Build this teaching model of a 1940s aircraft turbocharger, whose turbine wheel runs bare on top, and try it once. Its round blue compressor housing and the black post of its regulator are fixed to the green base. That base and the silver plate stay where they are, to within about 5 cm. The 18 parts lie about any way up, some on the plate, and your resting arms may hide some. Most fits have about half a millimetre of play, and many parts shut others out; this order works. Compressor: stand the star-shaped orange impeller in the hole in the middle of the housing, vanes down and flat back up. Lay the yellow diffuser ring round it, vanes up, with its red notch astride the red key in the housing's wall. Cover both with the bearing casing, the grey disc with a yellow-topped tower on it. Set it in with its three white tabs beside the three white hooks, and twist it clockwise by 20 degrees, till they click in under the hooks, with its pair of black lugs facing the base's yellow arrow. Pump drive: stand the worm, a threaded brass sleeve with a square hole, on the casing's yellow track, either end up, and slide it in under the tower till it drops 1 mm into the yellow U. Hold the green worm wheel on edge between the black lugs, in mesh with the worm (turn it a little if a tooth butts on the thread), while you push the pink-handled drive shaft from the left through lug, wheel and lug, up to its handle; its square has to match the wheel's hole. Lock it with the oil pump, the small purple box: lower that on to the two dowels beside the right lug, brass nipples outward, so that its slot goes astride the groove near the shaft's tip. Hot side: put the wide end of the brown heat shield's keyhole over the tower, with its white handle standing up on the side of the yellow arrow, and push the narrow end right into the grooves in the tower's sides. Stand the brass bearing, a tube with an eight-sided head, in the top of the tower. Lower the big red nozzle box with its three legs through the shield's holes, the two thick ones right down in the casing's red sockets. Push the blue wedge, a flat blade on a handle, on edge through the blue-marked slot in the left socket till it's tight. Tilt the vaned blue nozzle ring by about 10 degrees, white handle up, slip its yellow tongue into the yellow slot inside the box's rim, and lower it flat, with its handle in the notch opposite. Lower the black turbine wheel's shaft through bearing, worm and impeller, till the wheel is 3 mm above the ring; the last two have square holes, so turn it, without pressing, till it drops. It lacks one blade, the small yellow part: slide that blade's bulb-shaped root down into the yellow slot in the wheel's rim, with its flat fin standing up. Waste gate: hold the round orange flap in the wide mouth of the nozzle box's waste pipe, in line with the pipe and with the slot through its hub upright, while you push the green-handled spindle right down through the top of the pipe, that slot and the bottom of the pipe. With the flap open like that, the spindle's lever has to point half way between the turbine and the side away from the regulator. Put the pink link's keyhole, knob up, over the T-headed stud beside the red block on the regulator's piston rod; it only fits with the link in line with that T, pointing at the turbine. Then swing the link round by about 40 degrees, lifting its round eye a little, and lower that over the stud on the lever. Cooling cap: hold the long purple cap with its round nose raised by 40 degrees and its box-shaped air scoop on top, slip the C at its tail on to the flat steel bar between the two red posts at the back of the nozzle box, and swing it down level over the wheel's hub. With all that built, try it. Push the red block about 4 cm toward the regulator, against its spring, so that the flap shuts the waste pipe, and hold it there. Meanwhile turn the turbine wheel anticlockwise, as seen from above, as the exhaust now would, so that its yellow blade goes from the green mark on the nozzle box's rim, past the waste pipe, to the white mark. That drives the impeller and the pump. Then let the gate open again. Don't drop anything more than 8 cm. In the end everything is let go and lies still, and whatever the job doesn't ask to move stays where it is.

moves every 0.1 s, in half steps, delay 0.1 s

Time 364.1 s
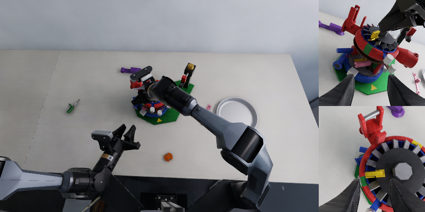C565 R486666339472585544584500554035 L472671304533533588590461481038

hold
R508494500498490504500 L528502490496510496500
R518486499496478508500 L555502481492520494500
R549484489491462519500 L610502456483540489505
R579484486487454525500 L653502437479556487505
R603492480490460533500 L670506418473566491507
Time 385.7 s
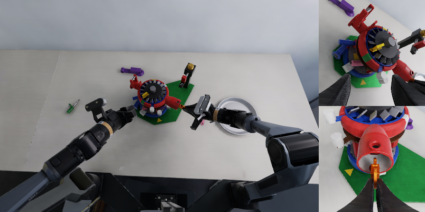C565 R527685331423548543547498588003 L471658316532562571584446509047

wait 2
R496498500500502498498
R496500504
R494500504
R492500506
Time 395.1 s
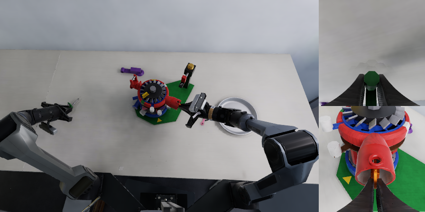C565 R522684333424547544548497587003 L389707344529578556415494552014

L551376589542572562490
L561370593546578566490
L575366590546576566490
L585362583548574565490
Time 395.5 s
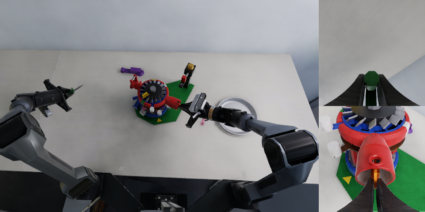C565 R522684333424547544548497587003 L397688359527574562451455575014

L596358573548570563490
L600354565550568563490
L603352552550564561490
L607352544551562559490
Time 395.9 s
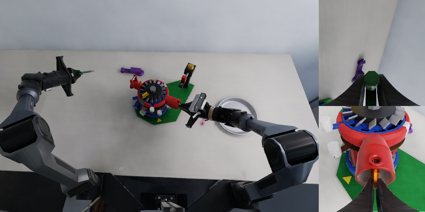C565 R522684333424547544548497587003 L414667370530566569500428569014

L612352530551560555490
L617352519553558555490
L618352505553554553490
L622352495555552551490
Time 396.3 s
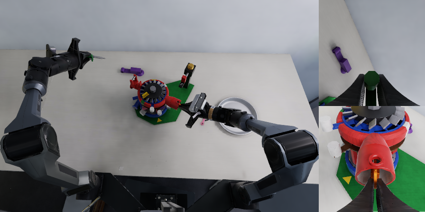C565 R522684333424547544548497587003 L433646375537556574543419540014

L625374485553554551490
L629398479549556551490
L639450472541560554490
L648490466535564554490
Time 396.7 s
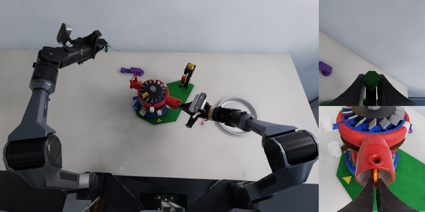C565 R522684333424547544548497587003 L454632373547549573571429501014

L654522455531568554490
L653538449529570552490
L651550439529570550490
L647558434529572548490
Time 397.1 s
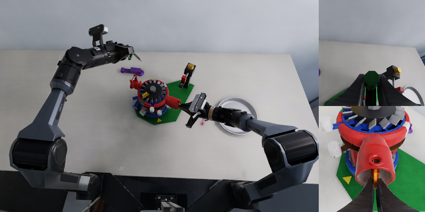C565 R522684333424547544548497587003 L480637364560554559580455460014

L642560424533574544490
L638558416534574542490
L631558407536574540490
L627556399536574536490
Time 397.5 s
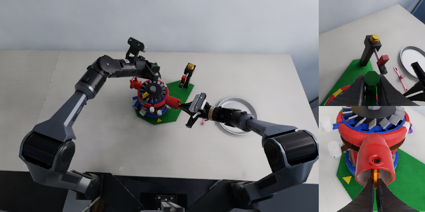C565 R522684333424547544548497587003 L504648350568561540561483422014

L605552410532564528490
L588548421527554523490
L553536449515532513490
L530526470504514506490
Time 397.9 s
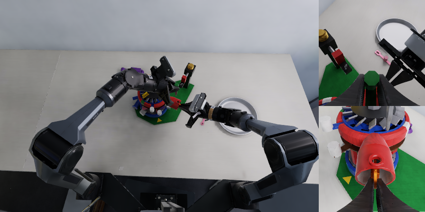C565 R522684333424547544548497587003 L519656335570566525532502405014

L513514487
L506504498
L504500500
L504498500
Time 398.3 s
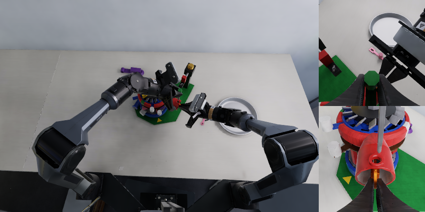C565 R522684333424547544548497587003 L520658334570567524530502405014

L504498500
L504498500
L504498498
L504498498
hold
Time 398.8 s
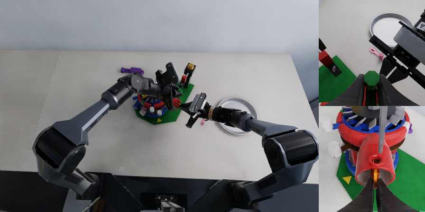C565 R522684333424547544548497587003 L520658334570567524531502405014

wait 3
L498506498496500502490
L498512494492500504490
L498512496494500504490
L498512500498502504490
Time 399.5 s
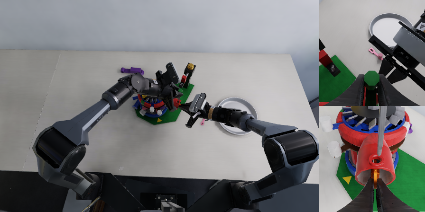C565 R522684333424547544548497587003 L520659334570568523532500405014

L498510502
L500510502
L498512500
L498514500
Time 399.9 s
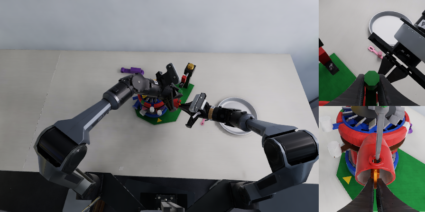C565 R522684333424547544548497587003 L520660334569568523531500405014

L498512500
L500508500
L500504500
hold
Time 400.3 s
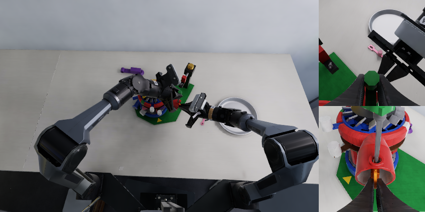C565 R522684333424547544548497587003 L520662334569569523531501405014

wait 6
L500506502
L500512504502498502490
L500512502
L500510500500500502490
L500508500
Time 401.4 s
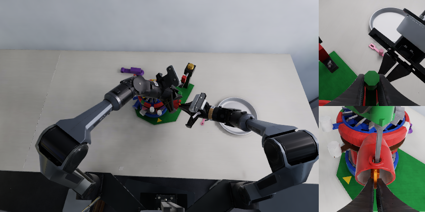C565 R522684333424547544548497587003 L520663334568569523531501405014

L500508502
L500510500
L500510500
L498506500
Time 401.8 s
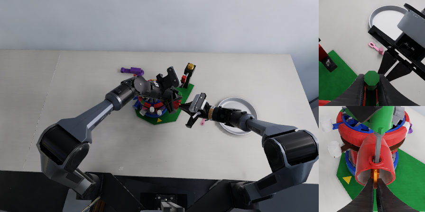C565 R522684333424547544548497587003 L520665334568570523530501405014

hold
hold
hold
hold
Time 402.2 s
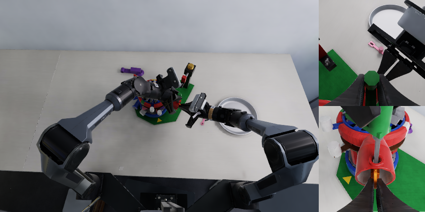C565 R522684333424547544548497587003 L520666334568570523531501405014

L500504504500498500490
L500510506502496500490
L500512504
L500514500500498500490
L500512502
L500510502502500500490
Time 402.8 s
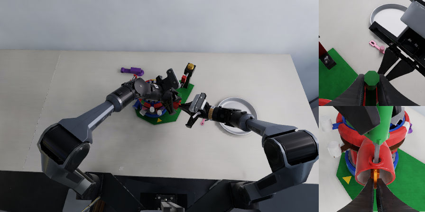C565 R522684333424547544549497587003 L520668334568570524532501405014

L500510500
L500512500500500500490
L500508500
L500504500
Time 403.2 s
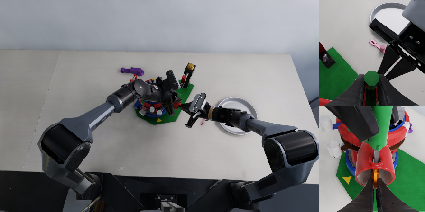C565 R522684333424547544549497587003 L520669334568569524532501405014

hold
hold
L500508502
L502514502502502500490
L502520504
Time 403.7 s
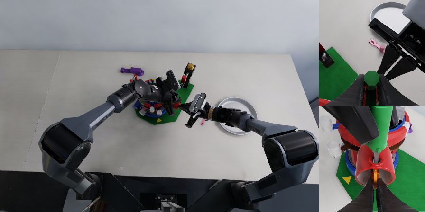C565 R522684333424547544549497587003 L520670334568569524531502405014

L500528504
L500528502
L498520500498498500490
L500510500
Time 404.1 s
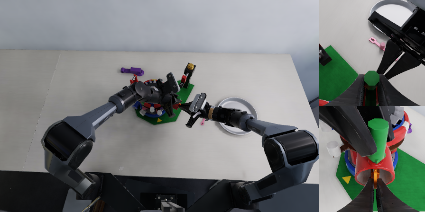C565 R523684333424547544549497587003 L520673334568569524531502405014

L500508500
L500506500
hold
hold
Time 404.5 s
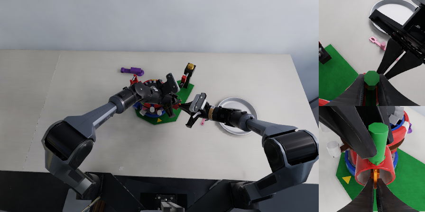C565 R522684333424547544549497587003 L520674334568569524532501405014

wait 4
R500500500500498500514 L500502498500502500514
R500500500500498500512 L500502498500502500512
R500500500500498500507 L500500500500500500508
hold
hold
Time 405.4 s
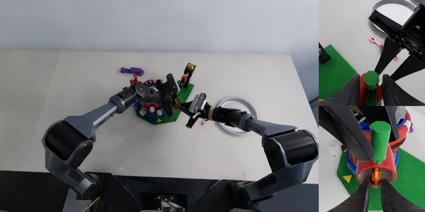C565 R522684332424548543548497588014 L520674334568569524531502405025

hold
hold
hold
R504496496498500500500 L494498496498500500500
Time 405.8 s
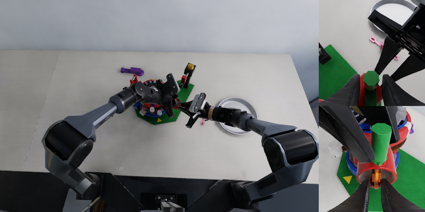C565 R522684332423548543547496588014 L520674334568569524531502405025

R510494491 L490494493496502500500
R525486483496500500500 L479482487
R537476476 L469470486
R541476474 L463464488
